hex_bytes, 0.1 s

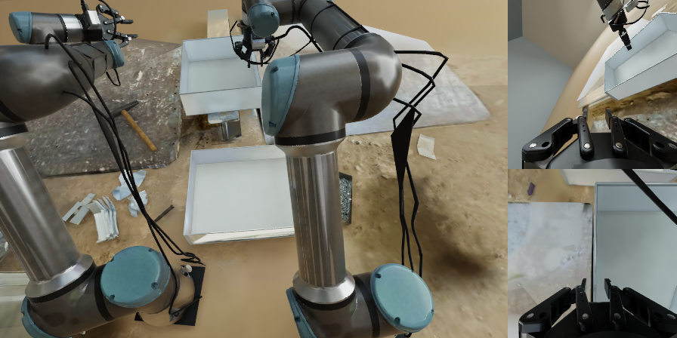R -13 559 877, -2 98 21, -99 0 -11, 42. L -438 442 918, 61 38 70, 20 78 -60, 41. Camera 766, -3 81 58, 100 3 0

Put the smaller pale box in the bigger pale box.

800800800800800800F9F800800800800800800865
